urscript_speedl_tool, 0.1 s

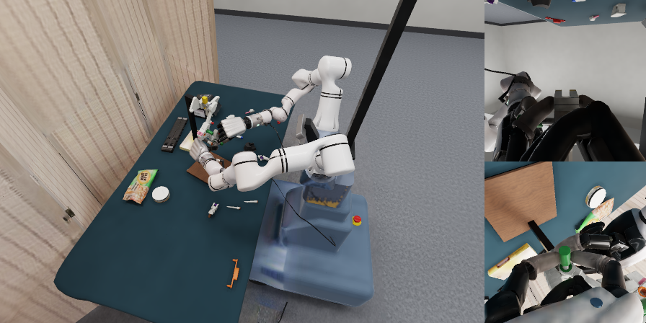R -103 848 821, -70 70 -12, -46 -58 -67, 12, tips 14 97 113, 5 113 148, -8 77 94, -25 82 78, -43 76 77. L -135 870 841, 59 16 79, -80 -1 60, 23, tips 18 96 115, 44 117 141, 34 76 79, 51 74 70, 61 81 51. Camera 1053, 0 76 64, 100 0 0

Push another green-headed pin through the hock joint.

speedl(in_tool([-0.016, 0.001, 0.010, 0.00, 0.00, 0.00]), a=5) # right
rq_move(248) # right
set_thumb([0.000, 0.000, 0.000]) # right
set_index([0.000, 0.000, 0.000]) # right
set_middle([0.000, 0.000, 0.000]) # right
set_ring([0.000, 0.000, 0.000]) # right
set_little([0.000, 0.000, 0.000]) # right
speedl(in_tool([-0.002, -0.007, 0.016, 0.03, -0.02, 0.00]), a=5) # left
rq_move(219) # left
set_thumb([0.000, 0.000, 0.000]) # left
set_index([0.000, 0.000, 0.000]) # left
set_middle([0.000, 0.000, 0.000]) # left
set_ring([0.000, 0.000, 0.000]) # left
set_little([0.000, 0.000, 0.000]) # left
